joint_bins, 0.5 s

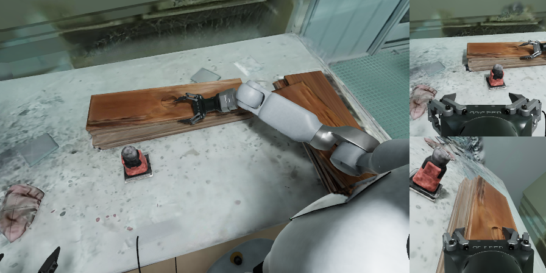R joints -38 73 2 69 -21 12 -40, 652 7 118, 54 76 -37, 74 -22 63, 74. L joints 142 -52 -112 -122 -53 35 51, 304 451 336, 75 -33 -58, -40 -92 1, 102. Camera 88 196 809, 49 -27 -83, -50 -87 -1

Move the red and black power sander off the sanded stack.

117 120 124 155 141 106 124 189 128 128 128 128 128 128 128 255
